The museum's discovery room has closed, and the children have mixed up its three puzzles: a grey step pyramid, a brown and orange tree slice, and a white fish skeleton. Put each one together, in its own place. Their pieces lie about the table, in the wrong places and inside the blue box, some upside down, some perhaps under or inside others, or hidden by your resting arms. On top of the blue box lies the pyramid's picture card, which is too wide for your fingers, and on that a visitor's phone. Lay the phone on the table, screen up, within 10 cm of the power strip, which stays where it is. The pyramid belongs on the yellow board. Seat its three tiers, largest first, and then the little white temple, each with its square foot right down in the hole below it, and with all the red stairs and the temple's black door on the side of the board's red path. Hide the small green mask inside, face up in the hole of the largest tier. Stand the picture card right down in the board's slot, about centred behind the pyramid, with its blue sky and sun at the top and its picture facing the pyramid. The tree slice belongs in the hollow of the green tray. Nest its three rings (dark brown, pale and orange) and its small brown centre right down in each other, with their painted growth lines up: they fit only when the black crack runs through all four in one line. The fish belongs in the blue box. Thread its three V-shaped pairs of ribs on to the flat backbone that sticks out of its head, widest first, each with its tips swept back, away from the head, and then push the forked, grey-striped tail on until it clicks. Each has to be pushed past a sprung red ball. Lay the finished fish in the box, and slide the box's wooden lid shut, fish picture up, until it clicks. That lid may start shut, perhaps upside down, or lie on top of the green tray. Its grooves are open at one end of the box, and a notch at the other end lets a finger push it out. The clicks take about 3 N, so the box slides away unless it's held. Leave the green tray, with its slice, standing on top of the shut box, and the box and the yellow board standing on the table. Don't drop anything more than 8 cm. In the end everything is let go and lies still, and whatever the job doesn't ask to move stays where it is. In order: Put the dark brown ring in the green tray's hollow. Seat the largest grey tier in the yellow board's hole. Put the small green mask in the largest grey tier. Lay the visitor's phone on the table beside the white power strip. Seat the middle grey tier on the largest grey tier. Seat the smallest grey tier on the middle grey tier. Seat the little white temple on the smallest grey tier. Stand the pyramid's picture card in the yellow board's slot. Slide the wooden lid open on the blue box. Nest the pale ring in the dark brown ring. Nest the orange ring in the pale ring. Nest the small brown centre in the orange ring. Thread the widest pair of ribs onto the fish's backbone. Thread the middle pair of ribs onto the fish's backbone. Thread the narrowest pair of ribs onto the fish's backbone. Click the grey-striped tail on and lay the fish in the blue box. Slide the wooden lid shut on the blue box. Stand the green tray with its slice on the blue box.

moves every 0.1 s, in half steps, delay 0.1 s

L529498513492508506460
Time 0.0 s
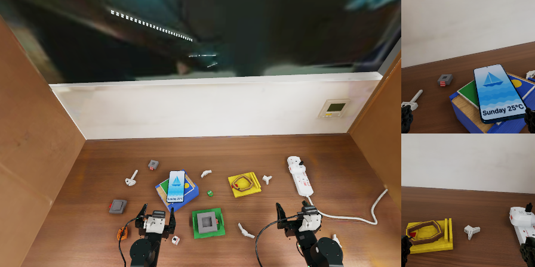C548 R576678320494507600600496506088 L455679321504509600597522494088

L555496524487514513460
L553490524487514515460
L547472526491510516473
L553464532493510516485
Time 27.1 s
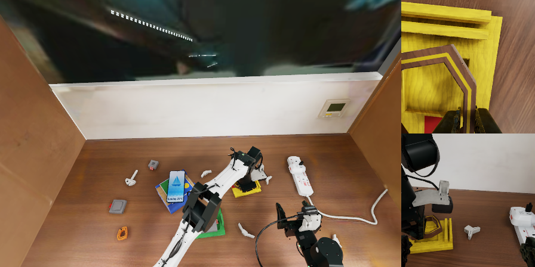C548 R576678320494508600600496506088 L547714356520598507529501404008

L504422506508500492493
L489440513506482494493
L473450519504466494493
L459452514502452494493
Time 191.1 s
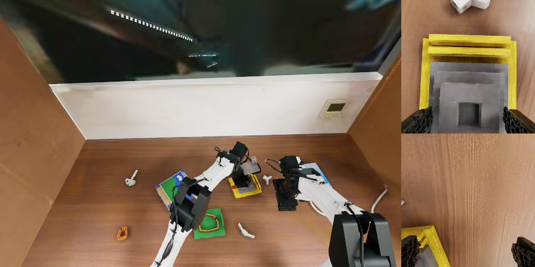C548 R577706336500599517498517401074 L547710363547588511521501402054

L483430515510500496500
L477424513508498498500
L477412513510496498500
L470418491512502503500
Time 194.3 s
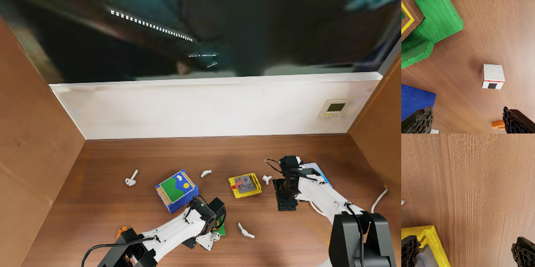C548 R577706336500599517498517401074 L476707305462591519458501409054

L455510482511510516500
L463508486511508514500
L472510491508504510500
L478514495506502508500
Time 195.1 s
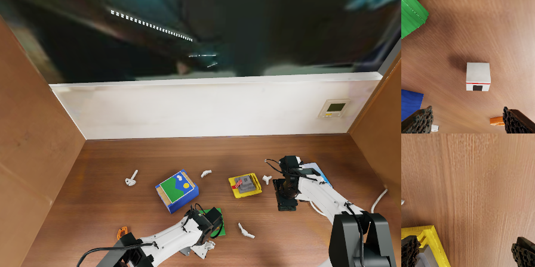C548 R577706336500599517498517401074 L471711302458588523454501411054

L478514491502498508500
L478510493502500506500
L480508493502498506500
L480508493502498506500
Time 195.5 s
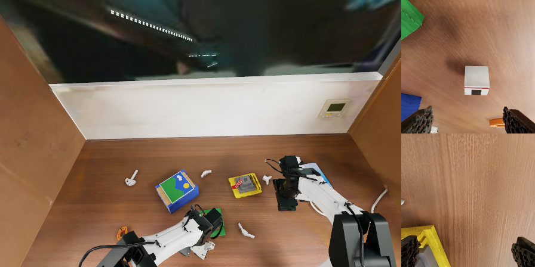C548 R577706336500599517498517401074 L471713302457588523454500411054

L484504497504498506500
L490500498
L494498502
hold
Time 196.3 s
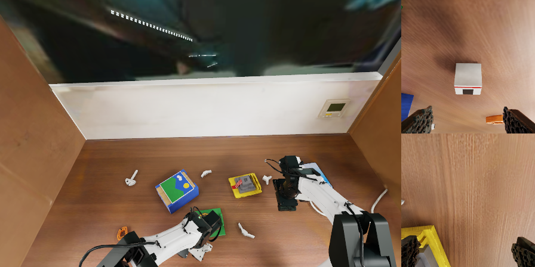C548 R577706336500599517498517401074 L468713301454586523454500411054

hold
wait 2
L498514500
L496526502
L494526498
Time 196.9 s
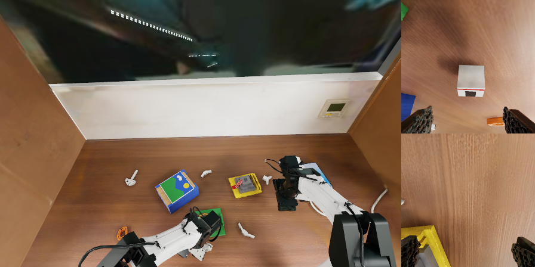C548 R577706336500599517498517401074 L469714302456586525454502411054

L490524498494500504500
L490524498494500504500
L488524499494500504500
L488524497494502506500
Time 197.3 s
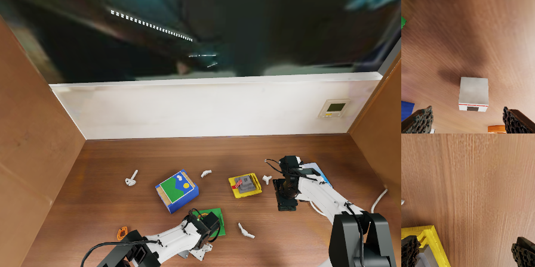C548 R577706336500599517498517401074 L469717302457587526455504411054

L490518496494502506500
L490518498494502506500
L490516500494500504500
L490516498494500506500
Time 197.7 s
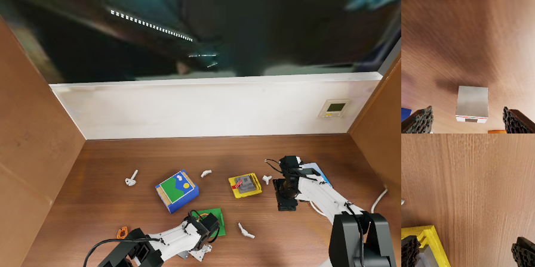C548 R577706336500599517498517401074 L468720302457587526455504411054

L490514496492502506500
L492510496494502506500
L492508496494502504500
L492506496494502504500
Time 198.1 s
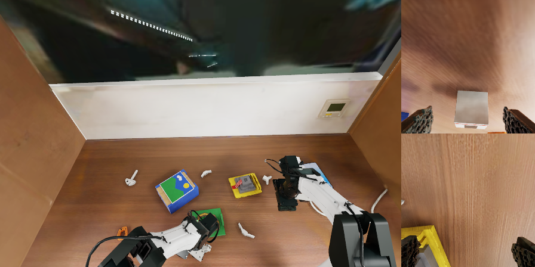C548 R577706336500599517498517401074 L468721302457586525455503411054

L494506496494502504500
L494506498494502504500
L494506498496502504500
L498504498
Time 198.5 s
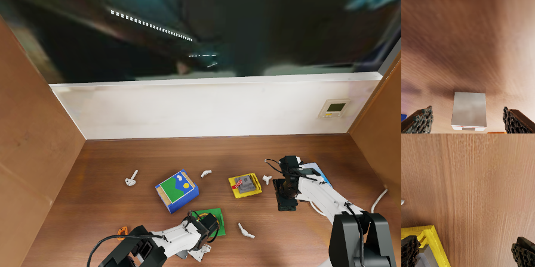C548 R577706336500599517498517401074 L467721302456586524455502411054

L500502500
hold
hold
hold
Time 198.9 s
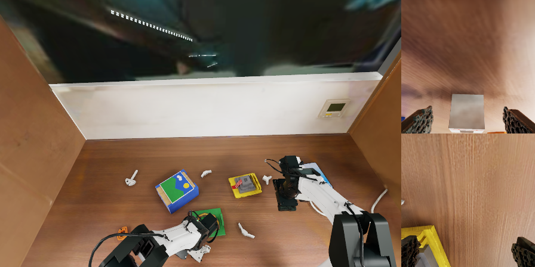C548 R577706336500599517498517401074 L467722302455586524454500411054

hold
L500500500500500500460
L500500500500500500460
L500500500500500500480
L500500500500500500490
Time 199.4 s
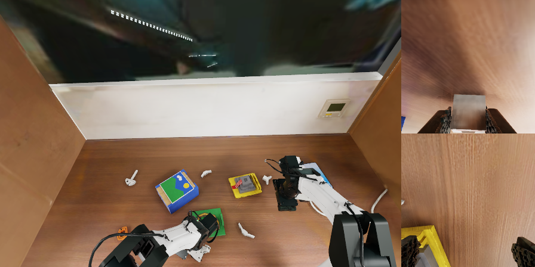C548 R577706336500599517498517401074 L467722302455586524454501411023

L500500500500500500490
L500500500500500500490
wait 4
L508488508502500496490
L515478515506500494490
L519462511506500490490
L518444507504500490490
L545430526503494472490
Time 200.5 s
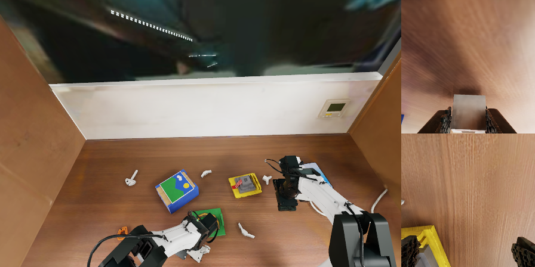C548 R577706336500599517498517401074 L466720301454586523454499411023

L570426547502490456490
L587440558500488450490
L589454556494490450490
L574472541492492458490
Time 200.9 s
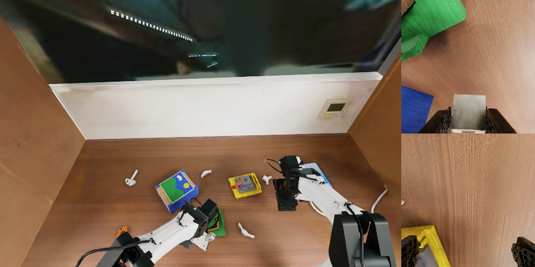C548 R577706336500599517498517401074 L474710309468592523460508409023

L574476541490490460490
L578470543492488456490
L576466543496488458490
L578464545496488456490
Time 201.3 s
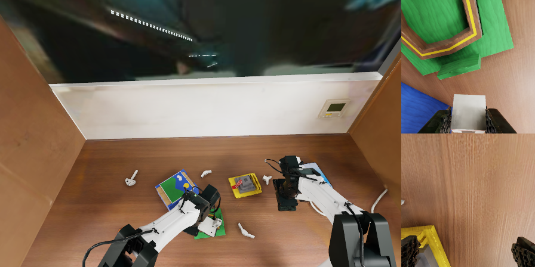C548 R577706336500599517498517401074 L483708315482597518467511406023

L584464548494486452490
L574468545494486456490
L578466543494488454490
L582462546494488452490
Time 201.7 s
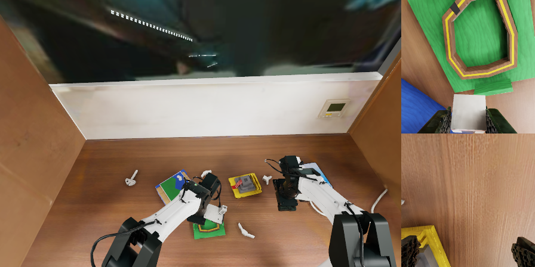C548 R577706336500599517498517401074 L492705322498599515474514404023

L576464543494488456490
L578462545494488456490
L584460546492488452490
L576462543494488456490
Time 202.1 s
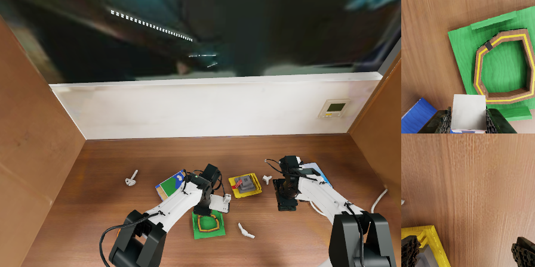C548 R577706336500599517498517401074 L501702329514598513482516403023

L578460543492488454490
L582458546492488452490
L574460543492490456490
L576460543492490456490
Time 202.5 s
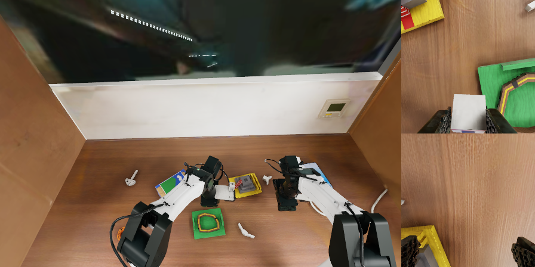C548 R577706336500599517498517401074 L511700336531594513490516402023

L582456546492488452490
L574458541492490456490
L572458539488490456490
L578456547488490453490
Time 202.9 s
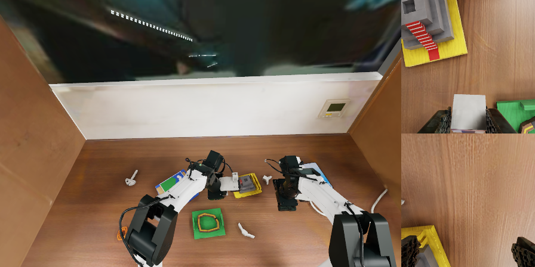C548 R577706336500599517498517401074 L520698343546588513498515401023

L570458543490490456490
L575460531488494456490
L587460526488496456490
L587460522488498458490
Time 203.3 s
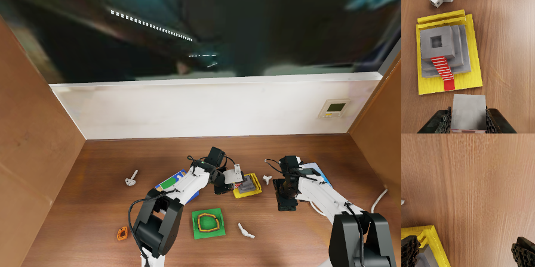C548 R577706336500599517498517401074 L530697350560578514506513401023

L585464526486496457490
L591464530486496453490
L581466520486498459490
L566490505480498465490
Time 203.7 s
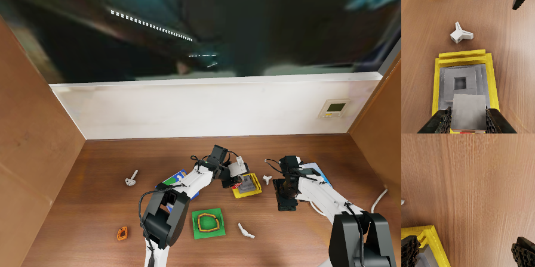C548 R577706336500599517498517401074 L540696358573566517514510402023

L558502499481500469490
L550514494481500473490
L539526484477502479490
L533528478477504483490
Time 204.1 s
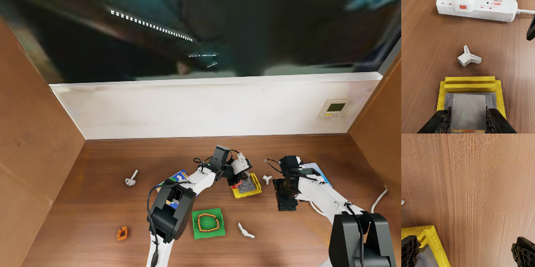C548 R577706336500599517498517401074 L547696363581555519519506402023

L521520481483504489490
L513514483490504492490
L507508488494504494490
L506506494498504496490
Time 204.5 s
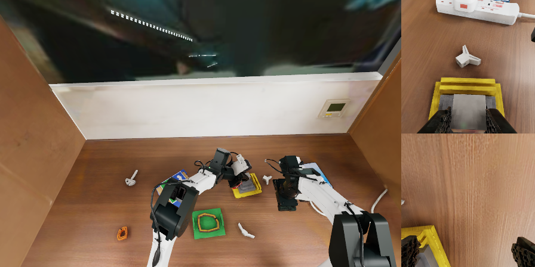C548 R577706336500599517498517401074 L548700363583552519521501402023

L502510496
L500510498498502498490
L504510496
L504506494
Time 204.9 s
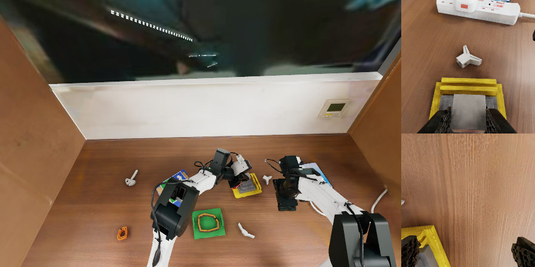C548 R577706336500599517498517401074 L548700363583552519521502402023

L504506494
L504506494
L504506494
L504504494
L504504494
L502502494
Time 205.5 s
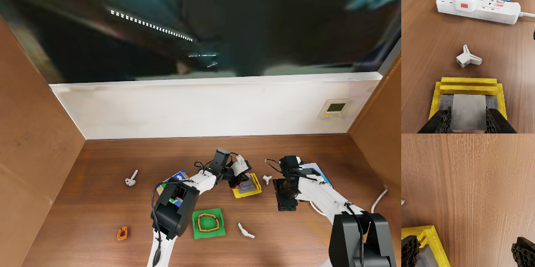C548 R577706336500599517498517401074 L548701363583552519521502402023

L502500494
L504498496
L502498496
hold
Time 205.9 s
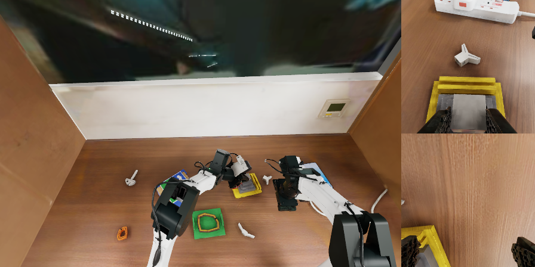C548 R577706336500599517498517401074 L548701363584552518521501402023

hold
hold
hold
L498504502
L496510504
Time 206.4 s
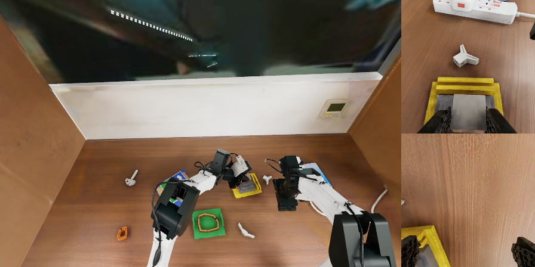C548 R577706336500599517498517401074 L548701362584551518520501402023

L494514504
L494518504
L492516506498498502490
L492510506
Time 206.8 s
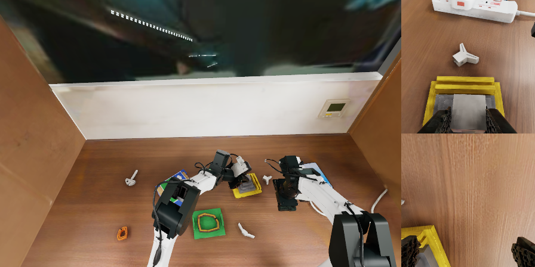C548 R577706336500599517498517401074 L549703362584551517520500402023

L492504506
L492502506
L492502506
L492502506
L494502506
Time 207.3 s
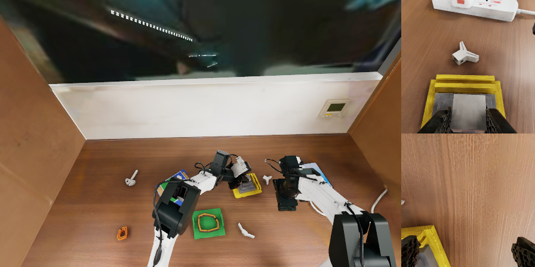C548 R577706336500599517498517401074 L548703362584551517520500402023

L496502504
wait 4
L500498500502500500490
L500500500
L500504500
L500508500500500500490
L500510500
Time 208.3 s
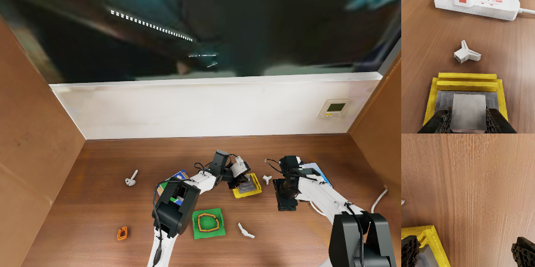C548 R577706336500599517498517401074 L548704363584551518520500402023

L500508500
hold
hold
hold
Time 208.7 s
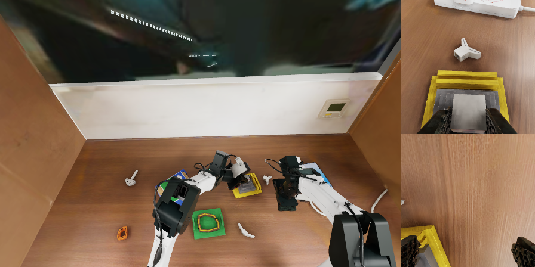C548 R577706336500599517498517401074 L548705363584552517521500402023

L500500500500500500514
L500500500500500500514
L500500500500500500509
hold
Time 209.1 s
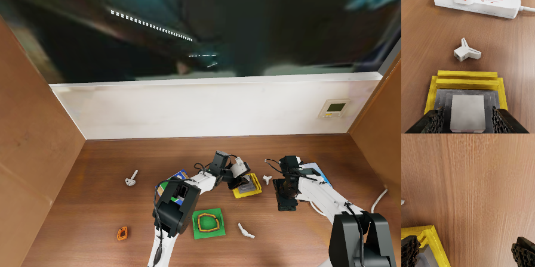C548 R577706336500599517498517401074 L548705363584551518521500402036

hold
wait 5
R470494507504488508460 L500476500504500498500
R441488517511476516460 L502452500510500496500
R439488519511476518462 L502446502510500494500
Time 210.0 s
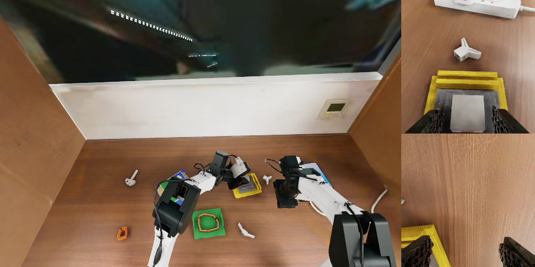C548 R576705337499598518499518402044 L548705363584552517521500402036

R429484521515468521480 L494434496510500496500
R429478525519462525491 L488422493508502498500
R423488528521454527500 L484408493510502498500
R417498524517450529500 L484396497514502495500
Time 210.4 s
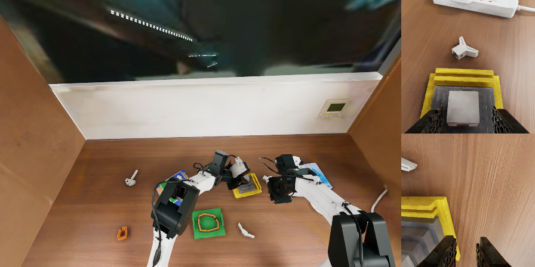C548 R568704341487596525511526404015 L546703362583553517521498402036

R421494522515454527500 L462408496512498501464
R427490521515458523500 L438420493508494510464
R431484529515464521500 L422432492509492518489
R433484529517464519500 L415446490509492520500
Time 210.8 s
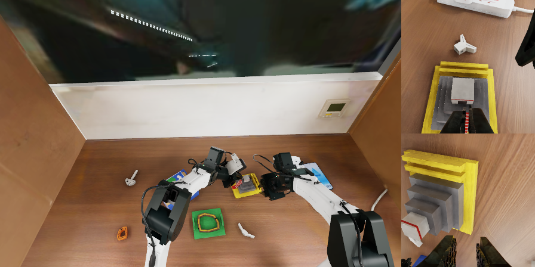C548 R558702346470590531525539411015 L539696360580558517523496403000

R435484529517464521500 L415456488511492520500
R435488523517464521500 L413464486509494520500
R435490521515464521500 L413468484507494522500
R433492519515464521500 L413468484509496522500
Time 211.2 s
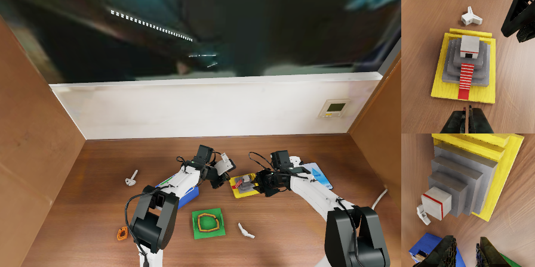C548 R551699351457584534533549419015 L524695357571568518529495404000

R435492519515464521500 L415468484509496522500
R435490519517464521500 L413468484509496522500
R435490519517464521500 L413472484509496522500
R433490517517464519500 L411474482507496522500
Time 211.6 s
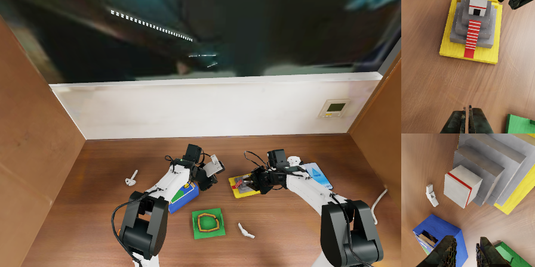C548 R543699354445577533539559429015 L510694354562576518533495406000

R433490517515464519500 L411476482507496524500
R433490515515464521500 L411478482507498524500
R435490517517464521500 L413478482507498524500
R435494515517464521500 L411480480505498524500
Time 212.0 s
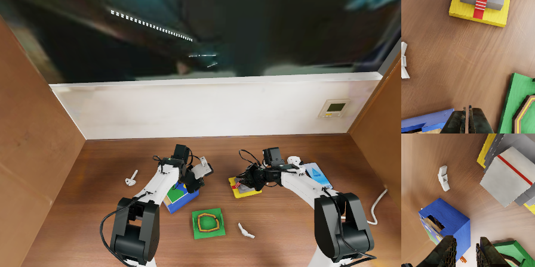C548 R536698358434569531543567440015 L495695350552584517538495408000

R435494513517464521500 L411482480505498524500
R436494511517464521500 L411482480505498526500
R436494511517464521500 L411484480503498526500
R434494511517464521500 L411484480503498526500
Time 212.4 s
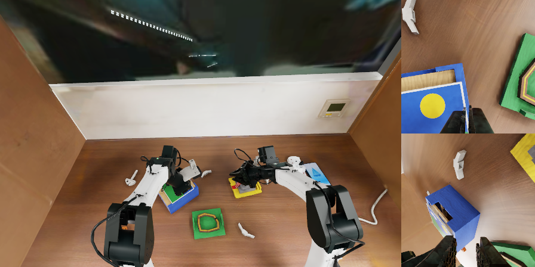C548 R528697361425560526544576452015 L481696347541590515542496409000

R434496511517464521500 L409486480503498526500
R434498509517464523500 L409486480503498526500
R436498509517464523500 L409486478501498528500
R438500507515464523500 L409488478501498528500
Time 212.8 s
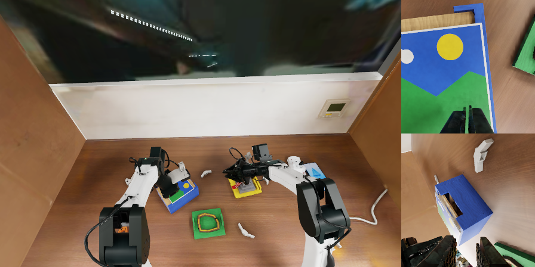C548 R520697364416551519543583465015 L466697344530595513546498411000

R438500505515464521500 L413500484499498528500
R438502505517464521500 L415512490497498526500
R438502505517464523500 L417524490495498526500
R454504498513472519500 L440522491493500520500
